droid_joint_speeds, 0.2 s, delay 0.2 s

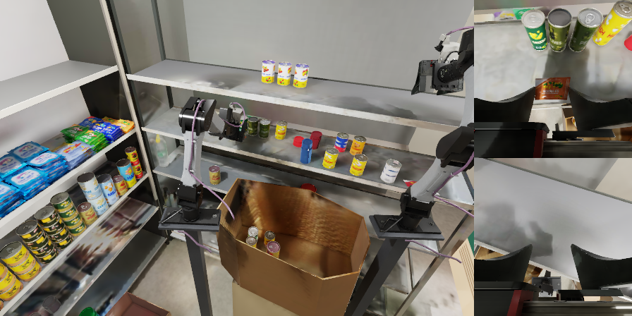R joints -17 75 116 -75 -14 -9, 275 -447 416, 84 -1 -55, -1 -100 0, 87. L joints -14 111 61 23 7 5, 496 253 69, 82 -35 -46, -40 -92 -1, 74. Camera -650 189 779, 80 4 -60, 5 -100 0

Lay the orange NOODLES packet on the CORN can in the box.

[0.00, 0.00, 0.00, 0.00, 0.00, 0.00, 0.00, -0.46, -0.59, -0.67, 0.06, -0.56, -0.26, 0.23]
